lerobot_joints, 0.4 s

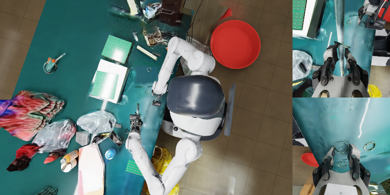R joints -48 -51 2 -110 -57 -6 69, 199 -77 12, 1 14 -99, 100 -9 0, 42. L joints 25 -26 4 -104 47 -33 -4, 327 135 162, 6 -74 -67, -100 -8 0, 17. Camera 263 71 1505, 2 -7 -100, -99 -17 0
{"right_j1.pos": -48.5, "right_j2.pos": -50.8, "right_j3.pos": 1.8, "right_j4.pos": -109.9, "right_j5.pos": -56.8, "right_j6.pos": -5.7, "right_j7.pos": 68.8, "right_grip.pos": 35, "left_j1.pos": 24.7, "left_j2.pos": -25.7, "left_j3.pos": 3.9, "left_j4.pos": -103.8, "left_j5.pos": 47.4, "left_j6.pos": -33.4, "left_j7.pos": -3.7, "left_grip.pos": 14}

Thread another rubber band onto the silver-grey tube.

{"right_j1.pos": -47.3, "right_j2.pos": -49.3, "right_j3.pos": 3.0, "right_j4.pos": -113.4, "right_j5.pos": -54.8, "right_j6.pos": -5.7, "right_j7.pos": 70.8, "right_grip.pos": 33, "left_j1.pos": 24.7, "left_j2.pos": -25.7, "left_j3.pos": 3.9, "left_j4.pos": -103.8, "left_j5.pos": 47.4, "left_j6.pos": -33.4, "left_j7.pos": -3.7, "left_grip.pos": 0}
